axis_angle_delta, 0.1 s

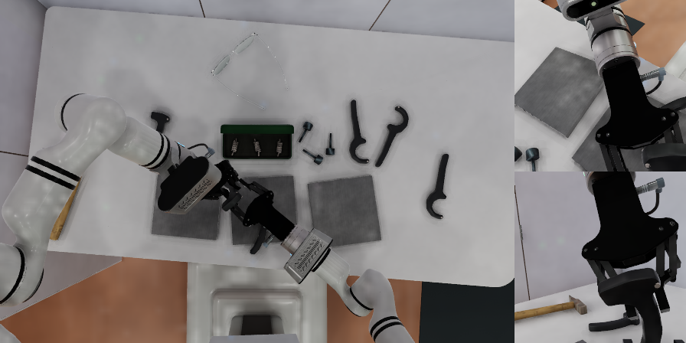R 309 36 94, 64 76 -12, 75 -65 -9, 37. L 314 48 135, -28 -50 -82, -63 74 -24, 19. Camera 303 -5 868, 6 0 -100, -2 -100 0

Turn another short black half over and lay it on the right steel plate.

right position: 0.4 0.5 -0.1; rotation: 0.34 -0.32 -0.88 0.2; gripper: 3.6
left gripper: 0.0
